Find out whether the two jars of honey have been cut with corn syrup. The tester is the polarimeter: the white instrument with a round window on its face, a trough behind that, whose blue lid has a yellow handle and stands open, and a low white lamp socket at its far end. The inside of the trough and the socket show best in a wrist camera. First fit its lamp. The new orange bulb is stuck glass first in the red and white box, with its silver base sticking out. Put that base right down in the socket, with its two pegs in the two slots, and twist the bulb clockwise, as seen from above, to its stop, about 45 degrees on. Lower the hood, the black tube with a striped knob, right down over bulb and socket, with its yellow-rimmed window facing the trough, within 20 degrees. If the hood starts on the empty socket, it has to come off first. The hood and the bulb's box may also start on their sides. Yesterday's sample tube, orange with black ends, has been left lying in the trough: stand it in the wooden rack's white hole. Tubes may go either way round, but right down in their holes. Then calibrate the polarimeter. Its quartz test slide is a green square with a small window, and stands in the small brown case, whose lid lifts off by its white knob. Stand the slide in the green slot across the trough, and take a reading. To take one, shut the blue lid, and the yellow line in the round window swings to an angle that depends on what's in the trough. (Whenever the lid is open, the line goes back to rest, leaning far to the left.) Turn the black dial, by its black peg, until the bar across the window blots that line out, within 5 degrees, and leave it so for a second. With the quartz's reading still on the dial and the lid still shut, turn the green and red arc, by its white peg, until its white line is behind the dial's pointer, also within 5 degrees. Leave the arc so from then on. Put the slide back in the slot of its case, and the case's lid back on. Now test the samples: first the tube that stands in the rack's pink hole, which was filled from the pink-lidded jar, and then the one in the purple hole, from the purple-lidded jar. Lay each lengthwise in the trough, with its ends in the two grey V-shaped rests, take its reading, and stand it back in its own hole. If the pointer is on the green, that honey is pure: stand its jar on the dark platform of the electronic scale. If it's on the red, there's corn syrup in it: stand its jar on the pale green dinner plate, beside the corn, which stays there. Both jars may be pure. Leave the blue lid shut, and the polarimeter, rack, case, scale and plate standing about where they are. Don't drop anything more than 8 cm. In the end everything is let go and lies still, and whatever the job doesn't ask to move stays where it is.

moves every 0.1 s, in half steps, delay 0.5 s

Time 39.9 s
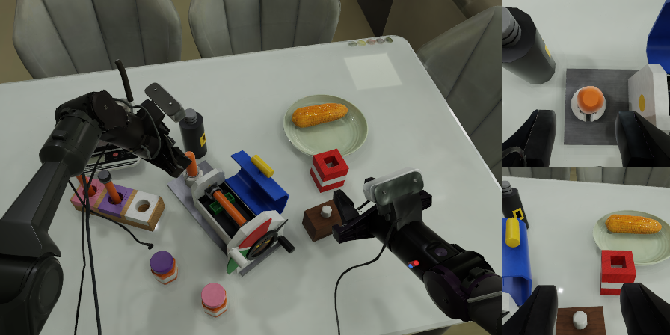C555 R541642340465543584592500538042 L465656370542583537563502423038

L514508549510468485500
L512518536503484494500
L509514520
L507508509
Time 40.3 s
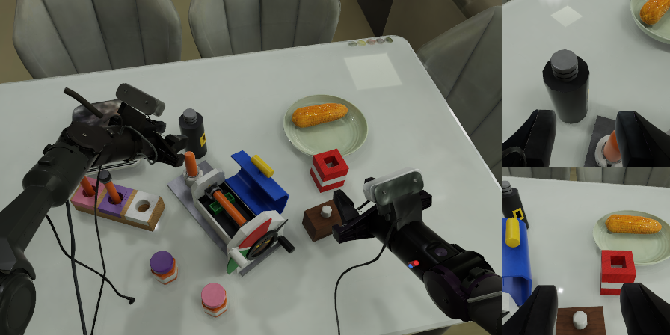C555 R541642340465543584592500538042 L463651378543558570584502446038

L506504503
L508504501
L508504501
L506504499
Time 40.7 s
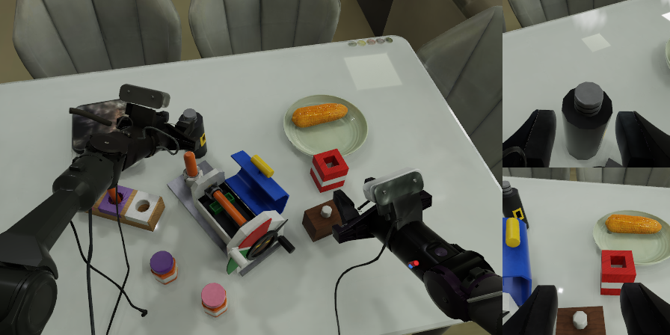C555 R541642340465543584592500538042 L464651386532549581593497464038

L506504499
L504504499
hold
hold
